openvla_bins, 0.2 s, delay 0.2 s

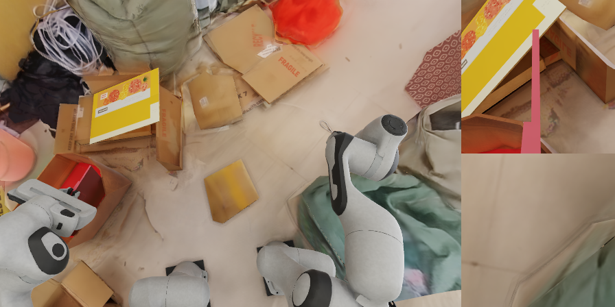R 431 12 947, 0 31 95, 86 49 -16, 0. L -479 119 781, 3 -27 96, 88 47 11, 6. Camera 1269, 0 -30 -95

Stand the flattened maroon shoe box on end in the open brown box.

128 128 128 128 128 128 0 135 134 133 130 124 129 0
